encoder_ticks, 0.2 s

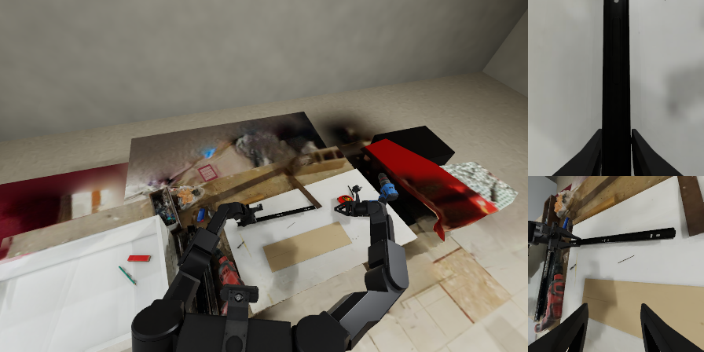R joints -63 47 57 -38 -116 37 78, 569 -383 253, 28 76 -59, 39 -65 -65, 44. L joints 49 -4 -27 43 15 -56 -51, 578 21 80, 21 -49 -85, -95 -32 -5, 23. Camera -57 -63 1210, 64 4 -77, 7 -100 1
1330,2577,2698,1613,729,2463,2936,44,2606,1999,1740,2538,2222,1413,1467,23

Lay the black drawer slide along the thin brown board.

1330,2577,2698,1613,729,2463,2936,44,2605,1998,1742,2540,2223,1413,1471,0
